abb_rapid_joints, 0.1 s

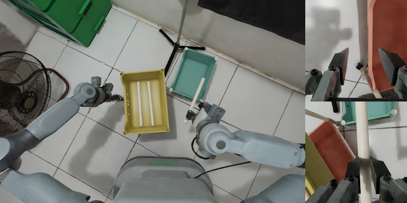R joints 7 32 -50 139 152 17 82, 330 -126 415, 31 10 -94, -42 -88 -24, 15. L joints -18 -27 83 -95 -136 43 -28, 409 263 236, 1 -27 -96, 3 -96 27, 44. Camera 294 11 1231, 11 5 -99, 1 -100 -5
T_ROB_R: MoveAbsJ [6.8,31.6,-49.8,139.4,151.6,17.2,82.5], vmax, fine, tool0;
T_ROB_R: g_MoveTo 15.1;
T_ROB_L: MoveAbsJ [-17.8,-26.6,82.9,-95.0,-136.3,43.0,-28.2], vmax, fine, tool0;
T_ROB_L: g_MoveTo 44.2;

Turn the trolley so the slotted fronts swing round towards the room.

T_ROB_R: MoveAbsJ [6.6,31.5,-49.6,139.4,151.6,17.2,82.5], vmax, fine, tool0;
T_ROB_R: g_MoveTo 0.0;
T_ROB_L: MoveAbsJ [-17.9,-31.7,88.9,-88.3,-136.5,43.4,-20.2], vmax, fine, tool0;
T_ROB_L: g_MoveTo 44.8;
